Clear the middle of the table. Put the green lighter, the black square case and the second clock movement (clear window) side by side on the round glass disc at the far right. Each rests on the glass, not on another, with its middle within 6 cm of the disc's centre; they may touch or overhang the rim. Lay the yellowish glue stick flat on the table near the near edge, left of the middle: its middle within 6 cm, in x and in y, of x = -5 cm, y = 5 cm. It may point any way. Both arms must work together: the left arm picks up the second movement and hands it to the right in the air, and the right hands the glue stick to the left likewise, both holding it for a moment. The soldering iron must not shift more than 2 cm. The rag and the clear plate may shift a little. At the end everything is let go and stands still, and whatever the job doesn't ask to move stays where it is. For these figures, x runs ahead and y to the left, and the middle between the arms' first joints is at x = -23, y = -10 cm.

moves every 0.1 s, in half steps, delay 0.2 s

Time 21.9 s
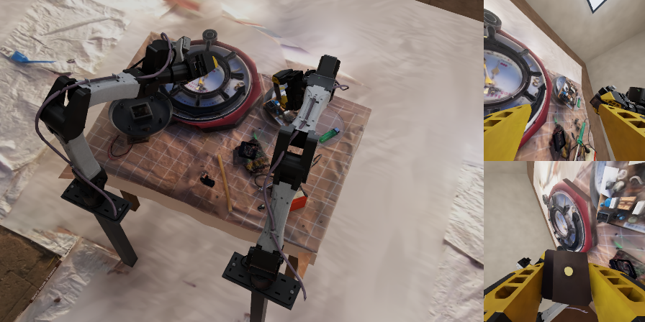C558 R526772489438554557533584457054 L470764504574539554562429466093

R634582532549462405490 L372436522521496557500
R635584527545460404490 L365436509517498556500
R636584521541460403490 L363436487513502557500
R637584515536458402490 L363436473508506555500
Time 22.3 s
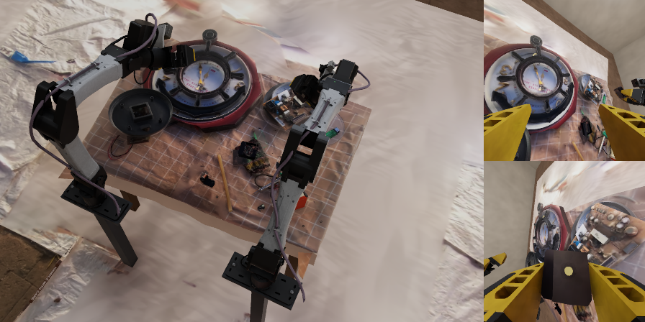C558 R542779493450559563567572486054 L452760508558558557581450468093

R632586508529460405490 L365436452504510554500
R629586504523460408490 L366438440502514553500
R604598501516468424490 L378442427501516547500
R584610501511474439490 L389446421498518543500
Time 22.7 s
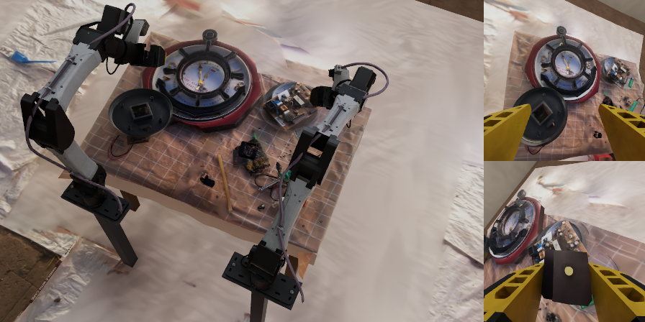C558 R564789494467565568594530517054 L426752499536578551592478468093

R549620499501484461490 L419458436498516533500
R524636496492492481490 L441470456501512524500
R509628496486498492490 L466484484503508514500
R502608500486502499490 L481492497504504509500
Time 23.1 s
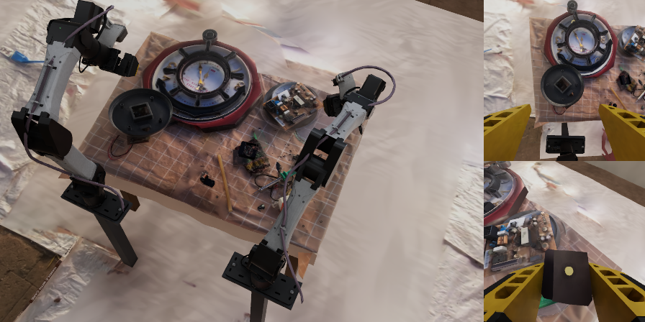C558 R575797496478565573595497532054 L409744484523587543592495461093

R502578500488502500490 L489494504
R506560497490504502490 L491496504
R504554497492504501490 L493496503
R504552497492504501490 L493496503
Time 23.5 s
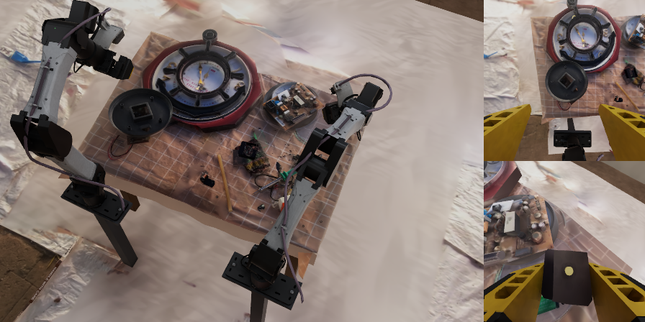C558 R576806496478567571594495533054 L407743482521588543590500457093

R503554495490504502490 L494496503
R503554495490504502490 L496498503
R501550496490504502490
R502534498494502501490
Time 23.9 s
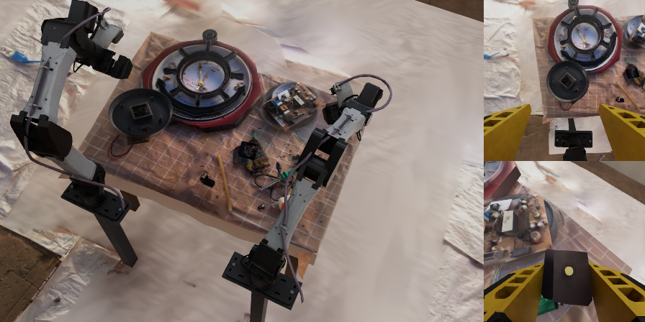C558 R576807496479567571594495533054 L406743482520588544591501458093

R500514500
hold
R498496502
hold
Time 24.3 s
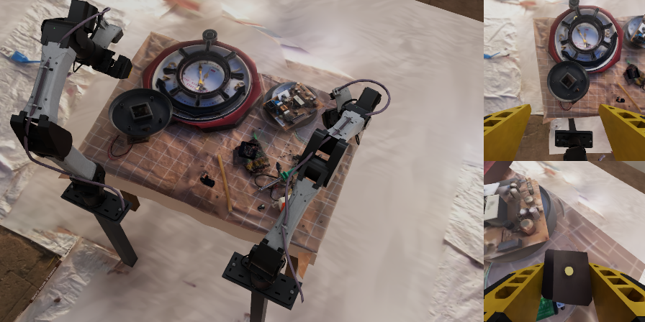C558 R576813495479570568595497532054 L406743482520588544591501458093

hold
R498500500
R498504500
R496518503499500504490
R495528505
R495536507
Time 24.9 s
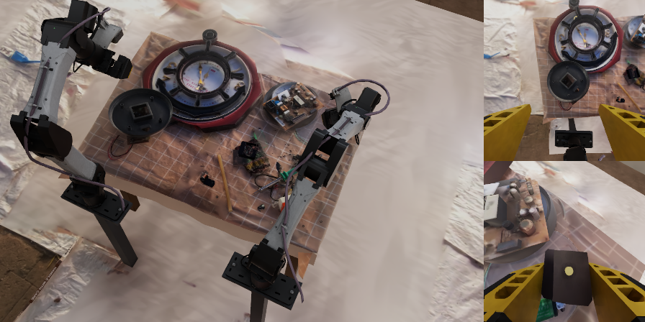C558 R576813496479570569595496532054 L406743482520588544591501458093

R493534507499500506490
R494520503499502506490
R496508503
hold
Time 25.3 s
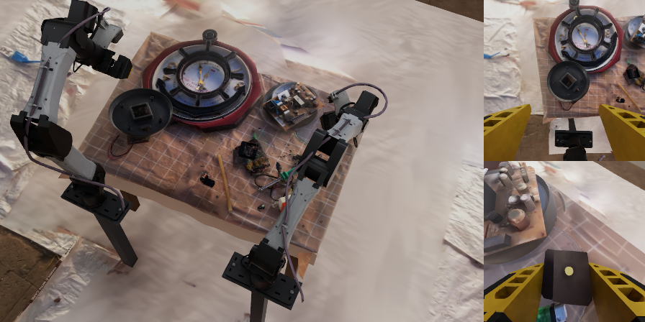C558 R576818496479570568595497532054 L406743483520588544591501458093

hold
R498500500501500504514
R498498500501500504514
R498498500500500502512
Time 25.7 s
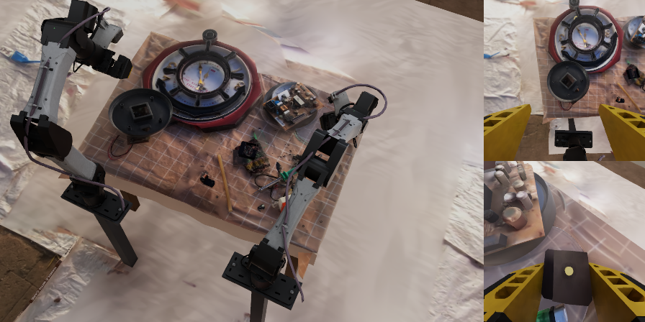C558 R576819496479570568595498532054 L406743483520588544591501458093

hold
hold
hold
R500494500502498500500
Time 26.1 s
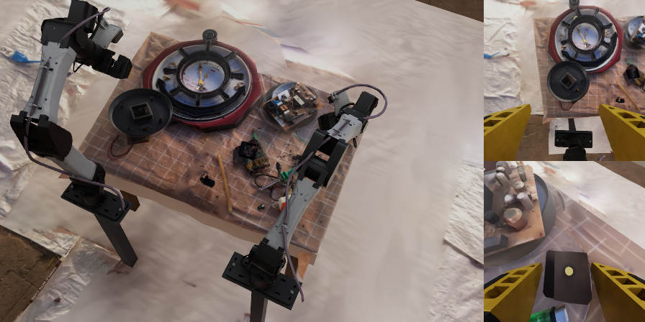C558 R575819496478570568595499531067 L406743483520588544591501458093

R500488502
R503458504507500497500
R505430507513500492500
R508394509516500489500
R510354512522500486500
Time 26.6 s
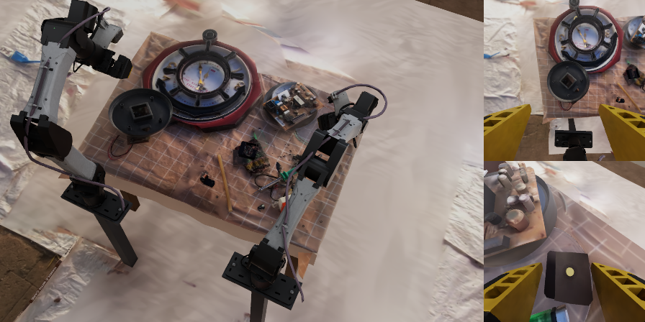C558 R575819497477569568595500532067 L406743483520587544591501458093

R508340511525500483500
R503348506523500483500
R474390479514502489500
R447430455507502495500
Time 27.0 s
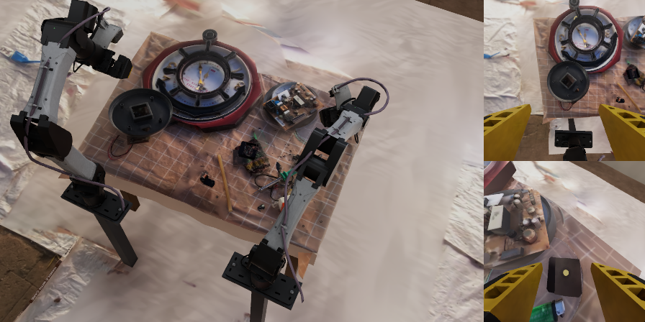C558 R576808498480566573595494531067 L406743483520587544591501458093

R410452423502504500473
R391452407500506500473
R382448392498510498487
R382446392500512498500
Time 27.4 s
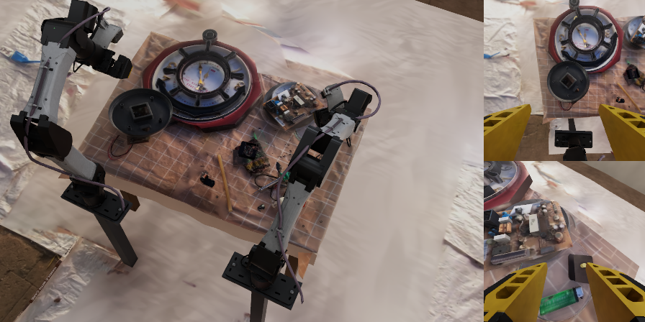C558 R568803491480564574594493532053 L406743483520587544591501458093

R386454391500512498500
R387466389498514498500
R387472389496516499500
R389474389498516498500
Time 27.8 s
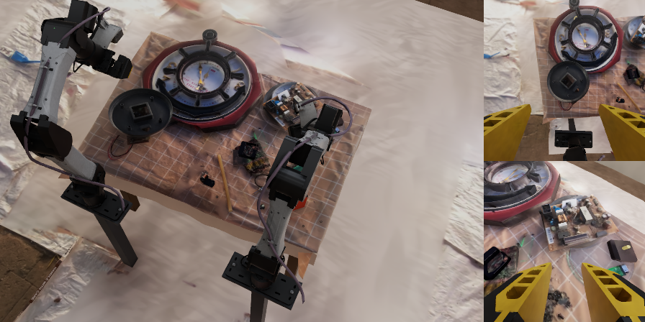C558 R541800470478566572595497531040 L406743483520587544591501458093

R392474390498518498500
R394478390498518500500
R396482391498520500500
R398488391498522500500
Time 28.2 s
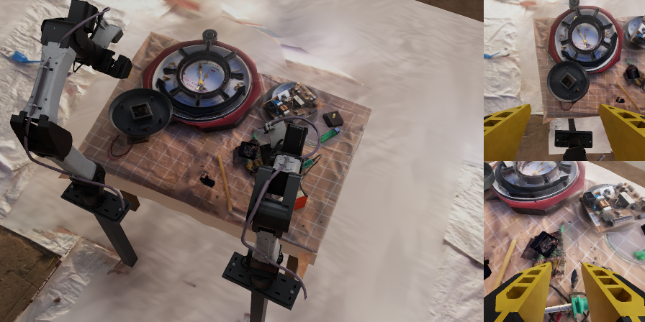C558 R517799450478568570595500531040 L406743483520587544591501458093

R407494393496524501500
R416500400496528501500
R443522425498530500500
R468546447502532500500
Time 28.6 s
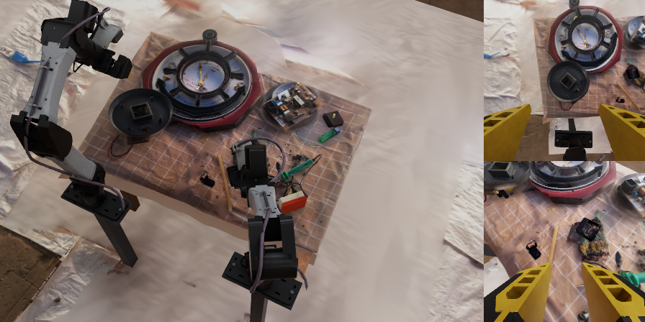C558 R496798432475569567594503533040 L406743483520587544591501458093

R501572473502532498500
R519584490503526495500
R528574499501522494500
R526556495499516492500
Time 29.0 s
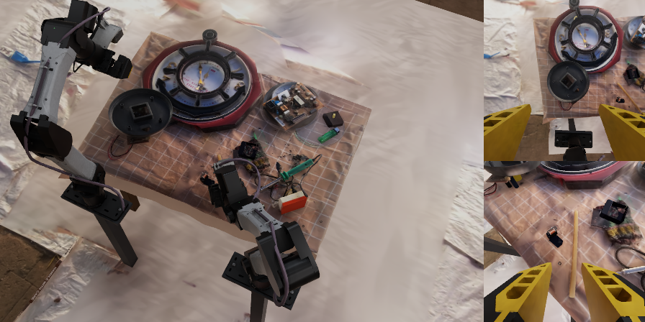C558 R483806421477569568596506527040 L406743483520587544591501458093

R520524500501512494500
R517504503505508495500
R515496505505508495500
R515494505505508495500
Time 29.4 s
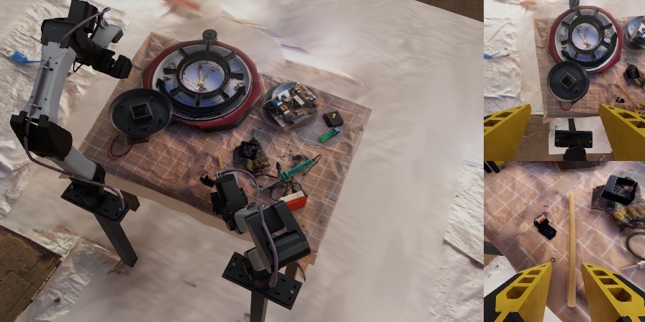C558 R484816420480571567597505523040 L406743483520587544591501458093

R515494505505508495500
R515494505505506495500
R513494504505506495500
R509494504504504497500
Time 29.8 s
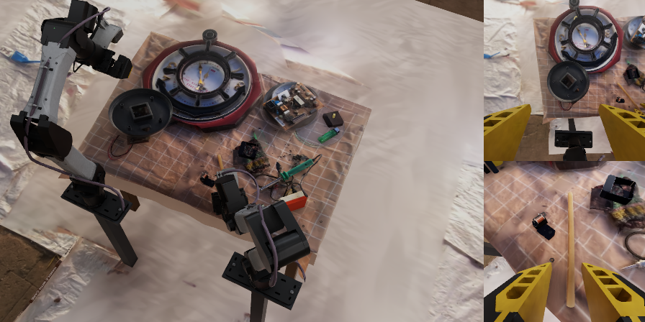C558 R485816420482571568598505522040 L406743483520587544591501458093

R505492505
R503494504
R500496502
hold
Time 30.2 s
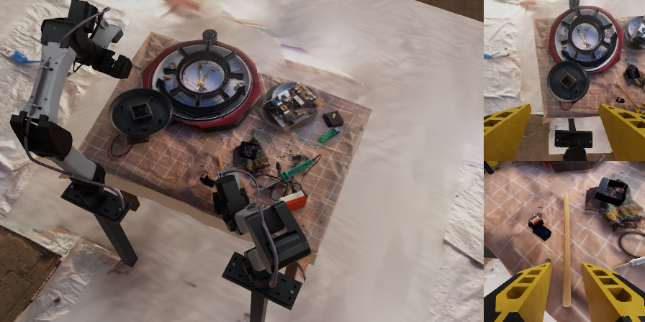C558 R486816420484570569598503520040 L406743483520587544591501458093

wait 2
R500510498495500497500
R499522496491500496500
R501532494486500492500
R501536494484500493500
R498520500491500496500
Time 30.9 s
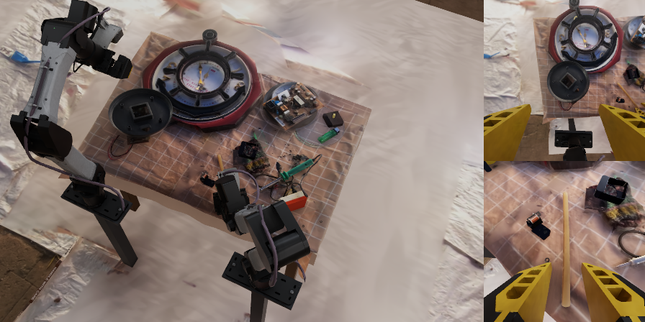C558 R487816420485571569598502519040 L406743483520587544591501458093

R495506505
R495502505
R495502505
R495502505
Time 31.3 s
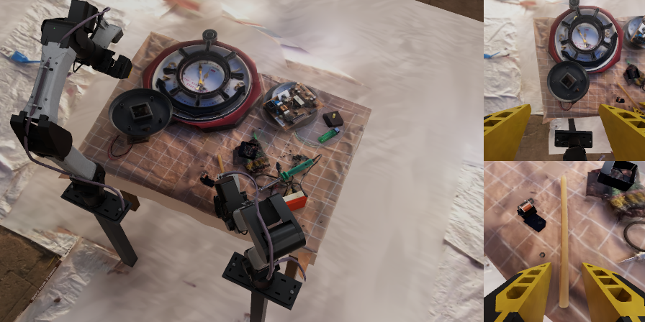C558 R488820419487575564598500519040 L406743483520588544591501458093

R495502505
R494502503
R496502501
hold
hold
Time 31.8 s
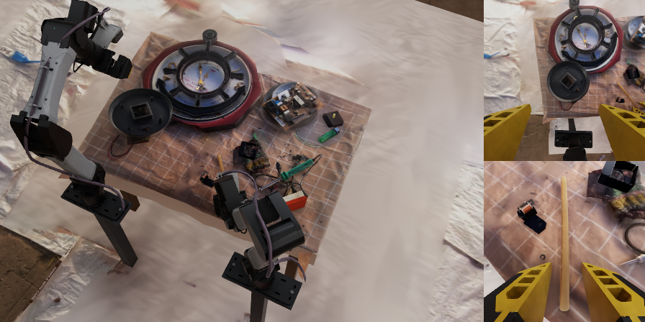C558 R487820419488576564598500519040 L406743483520588544591501458093

hold
R500502498498500500460
R500502498498500500460
R500502498498500500485
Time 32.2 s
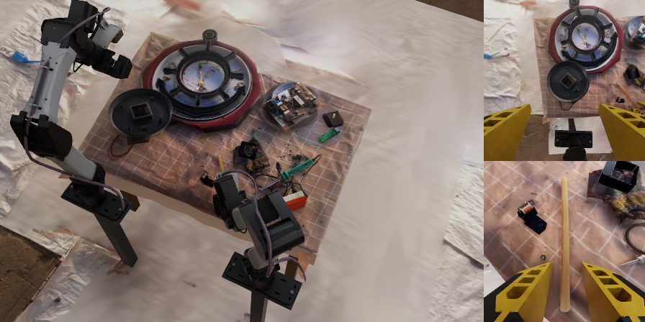C558 R487820420488576564598500519027 L406743483520588544591501458093

R500502498498500500490
R500502498498500500490
R500502498498500500490
R500496500500500502490
R498490502503500504490
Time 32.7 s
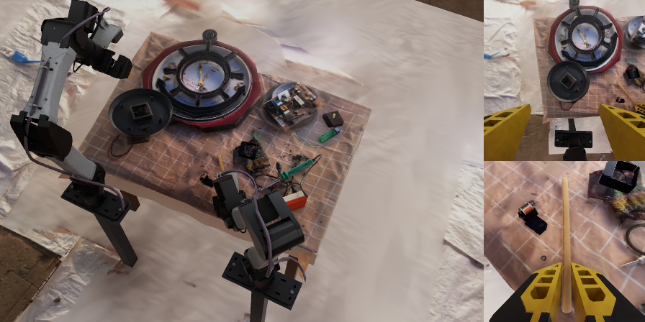C558 R487820420487576564598500519010 L406743483520588544591501458093

R496468509512500508490 L507504495498506500500
R491446516521500512490 L515510491498514500500
R488422525527500515490 L539530478498536502463
R488416525529500513490 L563544466500558502463
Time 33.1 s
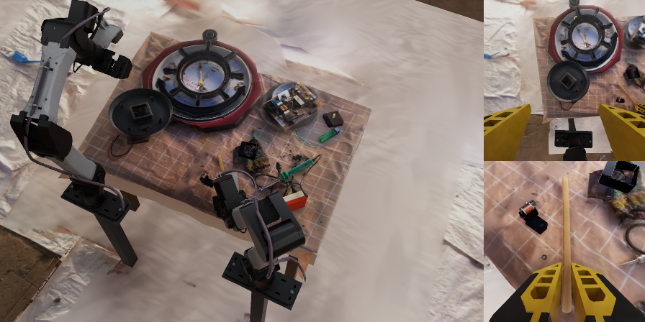C558 R486819420487575565598501519010 L406743482519588544591501458093

R491418528520488508490 L592558446500586502482
R492418534515480505490 L608566437500602502500
R487418551510452498490 L617572431500612500500
R481422563509428492490 L617574429500616500500
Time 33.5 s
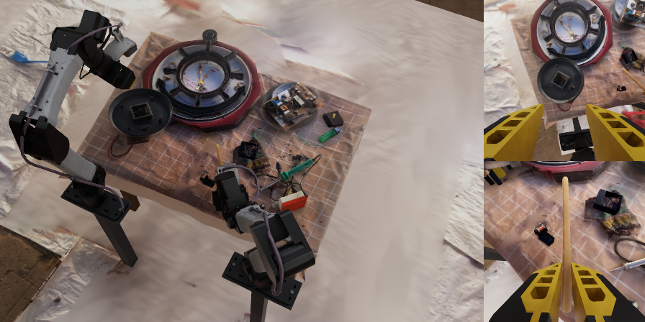C558 R486810422482569570598504520010 L415752478528589536576502435057

R475428570506404489490 L616574427500618500500
R466436567506384487490 L617578429498618500500
R463436564510382490490 L615582429496616501500
R463432564517384495490 L609580431496614501500
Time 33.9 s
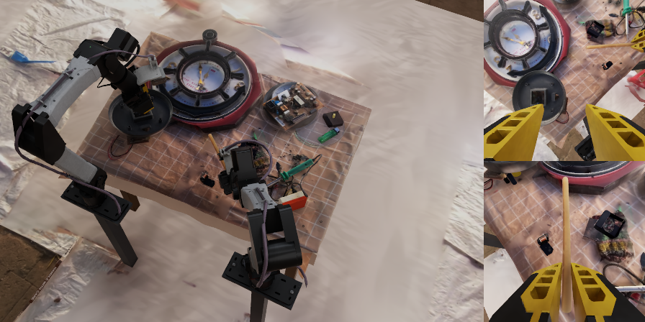C558 R487803429471574561592504539010 L430763469540590518536503407057

R471440552524408498490 L596576435498596498500
R478450543527430501490 L585576443499582496500
R484462525525456501490 L564576451497556496500
R491472518521472502490 L551578458495536497500
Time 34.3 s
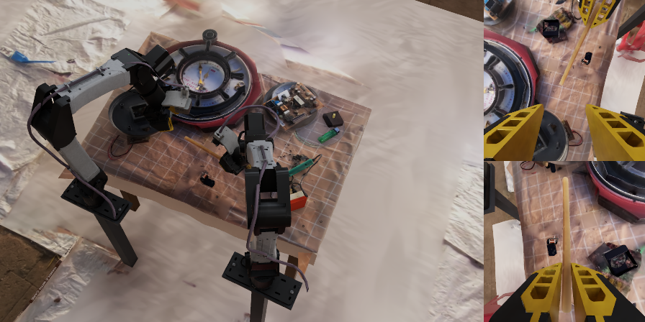C558 R484798438450580532562508578011 L447778460540592493480501402057

R496478513517484503490 L534566465494520499500
R498482513513490504490 L525550469492512500500
R500484512511492504490 L516530477492508500500
R500484512509494504490 L511516482492504500500
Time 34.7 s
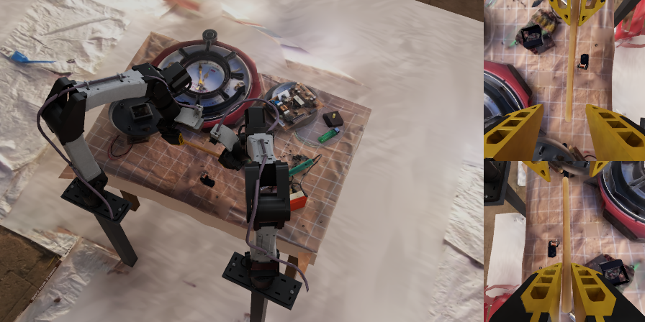C558 R483795439445579528547502588011 L457791455538591485459503409057

R500486510509496502490 L509508484494504499500
R497490507507498503490 L509506484494504499500
R499494504 L509506482494504499500
R500496502 L509506484494504499500
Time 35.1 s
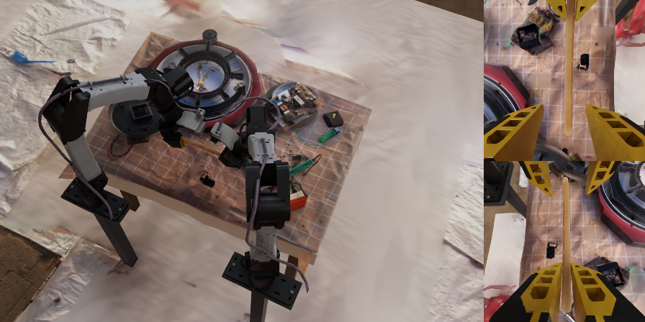C558 R483794440443577529545500589011 L457793455538591485458503409057

L508506486494502499500
L504504491
L503500495
hold
